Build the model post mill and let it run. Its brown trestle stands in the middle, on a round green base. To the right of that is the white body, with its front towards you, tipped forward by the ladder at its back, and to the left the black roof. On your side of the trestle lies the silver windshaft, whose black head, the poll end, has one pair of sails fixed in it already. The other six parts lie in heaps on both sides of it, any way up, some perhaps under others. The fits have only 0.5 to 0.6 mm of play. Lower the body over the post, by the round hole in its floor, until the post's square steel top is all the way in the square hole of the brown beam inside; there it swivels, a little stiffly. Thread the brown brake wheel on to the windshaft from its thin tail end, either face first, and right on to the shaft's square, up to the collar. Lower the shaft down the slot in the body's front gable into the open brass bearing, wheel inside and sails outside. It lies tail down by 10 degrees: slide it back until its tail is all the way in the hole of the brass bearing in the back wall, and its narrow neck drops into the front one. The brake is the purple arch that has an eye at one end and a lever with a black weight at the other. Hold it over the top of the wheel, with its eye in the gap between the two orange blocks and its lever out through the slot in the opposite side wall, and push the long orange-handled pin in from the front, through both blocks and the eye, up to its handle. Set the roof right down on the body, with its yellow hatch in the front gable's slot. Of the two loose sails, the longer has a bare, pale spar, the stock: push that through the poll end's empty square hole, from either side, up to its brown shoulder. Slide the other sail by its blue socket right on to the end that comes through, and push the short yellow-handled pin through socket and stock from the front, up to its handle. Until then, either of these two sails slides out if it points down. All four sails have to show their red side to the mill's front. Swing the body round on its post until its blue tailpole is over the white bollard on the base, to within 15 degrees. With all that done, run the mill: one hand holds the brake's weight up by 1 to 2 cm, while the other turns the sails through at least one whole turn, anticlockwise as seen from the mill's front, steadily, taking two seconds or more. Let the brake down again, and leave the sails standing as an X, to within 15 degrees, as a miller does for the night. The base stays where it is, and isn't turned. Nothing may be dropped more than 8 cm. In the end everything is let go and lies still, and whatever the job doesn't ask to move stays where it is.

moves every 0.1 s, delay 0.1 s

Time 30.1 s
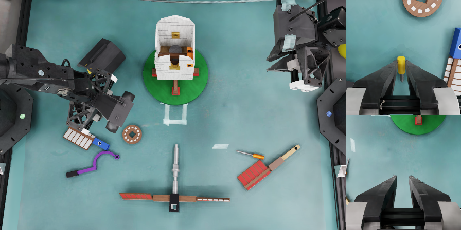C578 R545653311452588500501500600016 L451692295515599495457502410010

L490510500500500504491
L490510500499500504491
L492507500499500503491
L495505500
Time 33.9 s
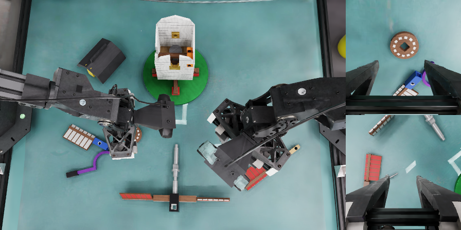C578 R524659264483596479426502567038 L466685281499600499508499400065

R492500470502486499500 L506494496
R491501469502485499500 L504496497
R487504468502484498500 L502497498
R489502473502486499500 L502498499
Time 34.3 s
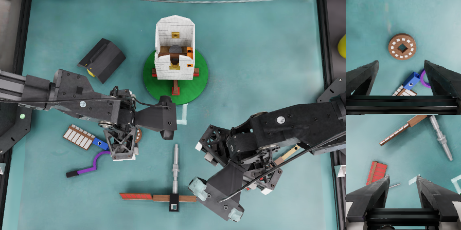C578 R521662253491597479415504552038 L467684280500600499508499400065

R484504475502486498500 L501498500
R477507477502485498500
R478507480502487498500
R476508482501487499500
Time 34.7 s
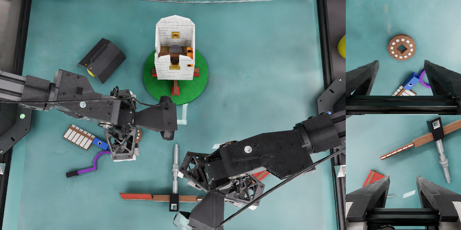C578 R514667245500598481408507537038 L468684280500600499508499400065

R472509483501486498500
R473509485501486498500
R475509486501487499500
R477507487501487500500
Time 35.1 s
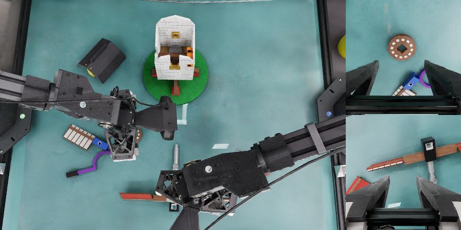C578 R505673241507598483403511522038 L467683280500600499508499400065

R479504488500488500500
R483502490500490500500
R489497493499494501500
R491494494499494502500
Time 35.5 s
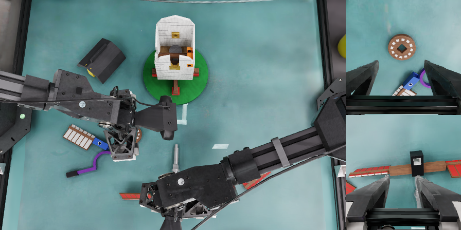C578 R499679238512598485402513512038 L468683280501600499508499400065

R491494495499494502500
R492494494499495502500
R492494494499495502500
R493493495499495502500
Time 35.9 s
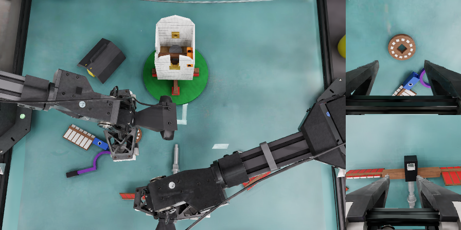C578 R497681237513598486401514506038 L468683280501600499508499400065

R493493495499495502500
R493492495499495502500
R495491496499497502500
R497489497499498502500
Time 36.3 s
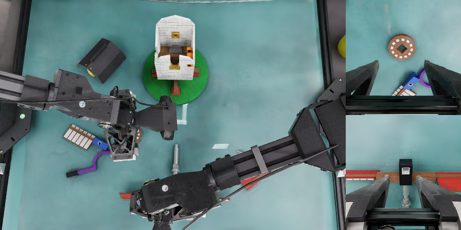C578 R495683236514598486401515502038 L468683280501600499508499400065

R498488497499498502500
R498486497499499503500
R498486497499499503500
R499486497499499503500
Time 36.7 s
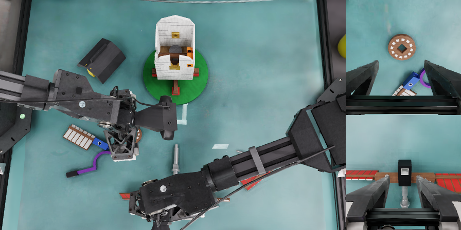C578 R495683236515598487401515502038 L468683280501600499508499400065

R499487497499499503500
R498488498
R499490499
R499494500
R499498500
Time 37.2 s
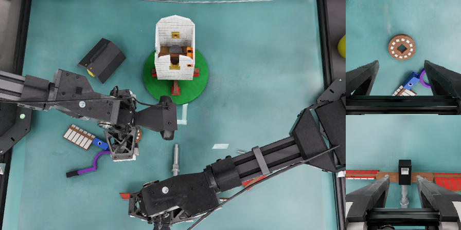C578 R495680235512598486401513501038 L468683280501600499508499400065

hold
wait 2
R501507500 L500507500
R502513499 L500514500
R503520499 L499521500
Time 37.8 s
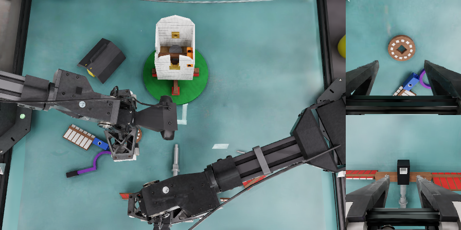C578 R494681235511598485401511501038 L469684279503600499508499400065

R504522498 L496525501
R505522498 L494524501
R505522499500500497500 L494520501
R505522500500500497500 L494517501
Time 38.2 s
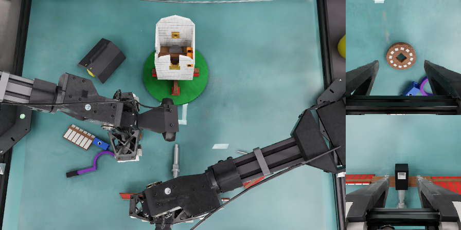C578 R494684234509598485400509501038 L469689279503600499508499400065

R505522501500501496500 L494516501
R506522501501501496500 L494516501
R505521501501500497500 L494516501
R506522501501500497500 L494515501
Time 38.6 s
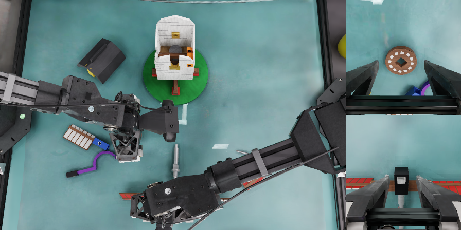C578 R494687234509598484400510501038 L469692279503600499508499400065

R506520501501500496500 L493514500500500503500
R506517501501500496500 L493511500500500503500
R506515501501500496500 L494508500
R505514501501500497500 L494507501
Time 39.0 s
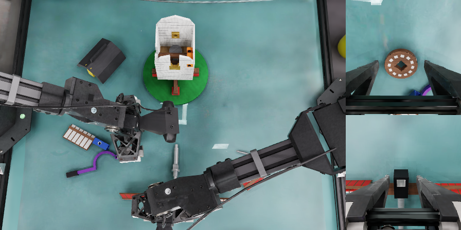C578 R494689234510598484400510501038 L469694279503600499508499400065

R505514501501500497500 L494507501
R505514501501500497500 L495506500
R504510501 L497503500
R503506501 L498502500
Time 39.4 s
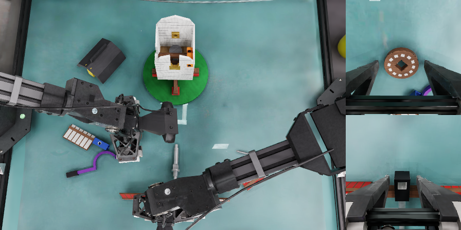C578 R495691234512598485401512501038 L468696279501600499508499400065

R502503501
hold
hold
hold
R500499500500501500462 L500500500500500500460
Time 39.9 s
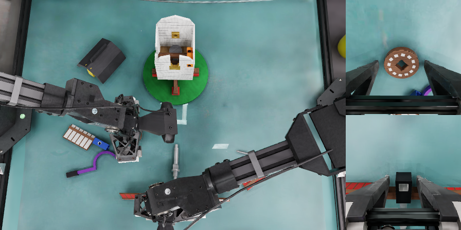C578 R496692234512598485401512501038 L468696280501600499508499400065

R500500500500500500462 L500500500500500500460
R500500500500500500476 L500500500500500500460
R500500500500500500479 L500500500500500500460
R500500500500500500479 L500500500500500500460
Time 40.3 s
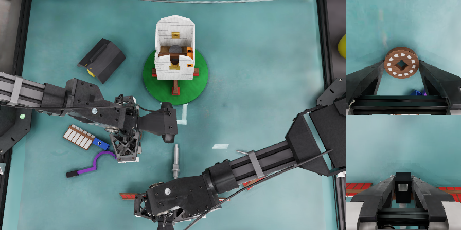C578 R496692234512598485401512501022 L468696280501600499508499400049

R500500500500500500479 L500500500500500500460
R499492500 L501491500
R499482501 L501482501
R498474501 L502474501
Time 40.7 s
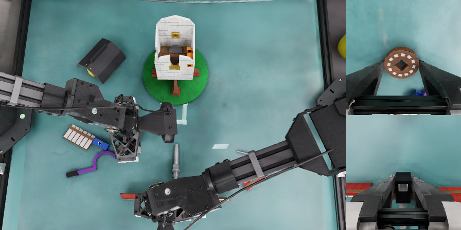C578 R497691235514598486401514500022 L466695280498600499508499400049

R496468500 L506467500
R494471500499502503490 L507474500500499497490
R494477499499501504490 L508483500500499496490
R494482500499501504490 L508489500500499496490
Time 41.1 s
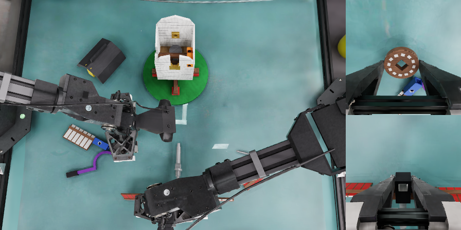C578 R497687234516598486401516501022 L466689280498600499508500400049

R494484500499501504490 L507490500500499497490
R494484500499501504490 L507491500500499497490
R494484500499501503490 L507491500500499497490
R495488499 L506492500
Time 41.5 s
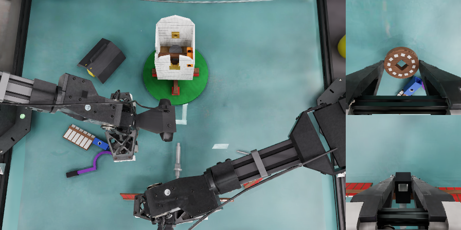C578 R496685234514598486401514501022 L467688280499600499508499400049

R497493500 L504495500
R498497500 L502497500
R499498501
hold
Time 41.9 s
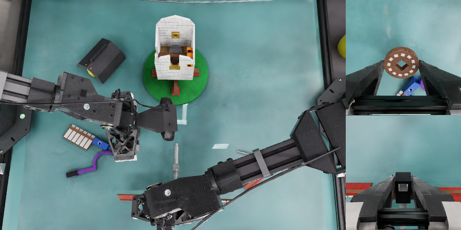C578 R496683234513598485401513501022 L468687280500600499508499400049

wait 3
R499501494502499503490 L500491496496500499490
R498502487504498507490 L500482491492499499490
R498500478506495511490 L500471488488499499490
R500500471508493513490 L500465486485499499490
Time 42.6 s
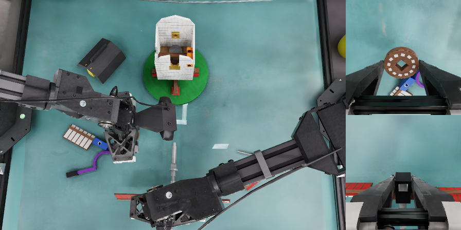C578 R494683233507599488400507502022 L467683277501600493509493401049

R502501472507494511490 L500467488486499499490
R500499476508494512490 L501466488484498499490
R497497480508494513490 L502463487483498499490
R497497485507495512490 L502468490485498499490
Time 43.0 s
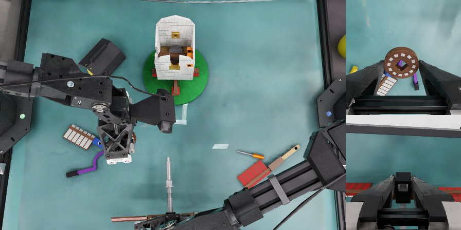C578 R492682224490599498401490494022 L467669272502596473511473404049

R495493487507495512490 L503467493485498499490
R494490488508495514490 L504463494484498499490
R494490491507495513490 L504466497485498499490
R493487491507495513490 L505465500485498499490
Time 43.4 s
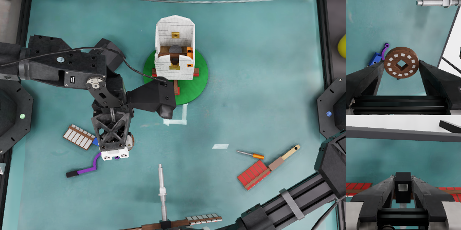C578 R489678220474596505404475488022 L468657270504590457514457411049

R493486493507495513490 L506462502485498498490
R492485494507495513490 L506460503485498498490
R490478493508494515490 L505459498482499497490
R488473492509494518490 L503458491479500496490
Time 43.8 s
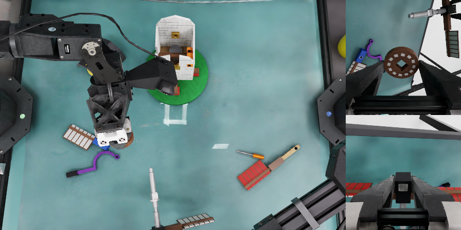C578 R486672219459591511410461481022 L470644270507581442516441421049

R487465492510493520490 L503460481477502496490
R486461493510493520490 L503464475477502496490
R486457497511493521490 L504468473476502496490
R485454499511494521490 L505470473476502496490
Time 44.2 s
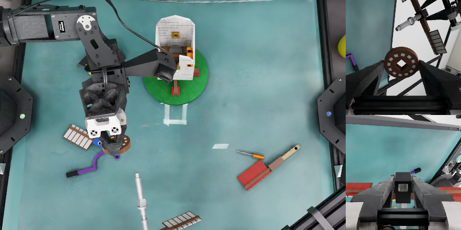C578 R480659217438577517423444470022 L471631263509562422512422439049

R489463500508496516490 L505478481482501498490
R494477500505497510490 L504488489488501499490
R496486499504498507490 L504495493492500500490
R498490498504498505490 L504497494493500500490
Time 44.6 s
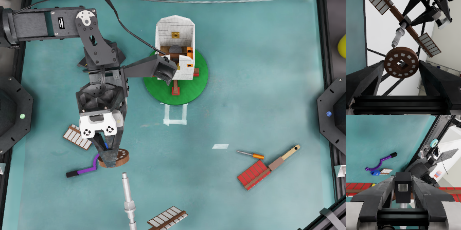C578 R477648218427565520433436464022 L471624258510549414510413451049

R499492498503498504490 L504499495494500500490
R499492496503498504490 L504500496494501500490
R499491497503498504490 L504500496494501500490
R499493497502498504490 L503501496495501500490
